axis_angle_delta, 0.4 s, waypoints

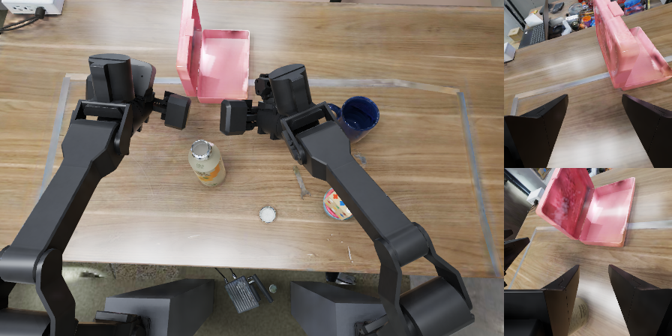R 457 21 137, 52 55 -65, 27 -83 -48, 35. L 487 221 156, 73 0 -69, -18 -97 -19, 66. Camera 150 2 753, 28 1 -96, 2 -100 0

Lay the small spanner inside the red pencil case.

right position: -6.5 -7.4 -4.9; rotation: -0.91 0.23 0.34 25.6; gripper: 3.2
left position: -0.6 -1.0 2.7; rotation: 0.46 0.85 0.24 6.6; gripper: 6.5
